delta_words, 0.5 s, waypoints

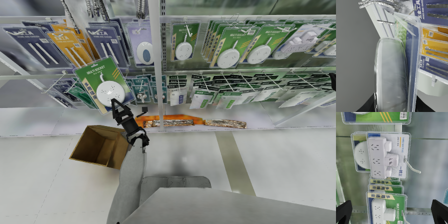R 675 239 364, -5 3 100, 0 -100 3, 89. L -219 354 278, -45 -63 63, -28 77 57, 30. Base. Camera 1164, 0 84 54, 100 0 0

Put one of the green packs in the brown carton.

R right 0 L left 104 down 66 near 10 tipnear 19 ccw 15 tipright 17 close 30 B500500500
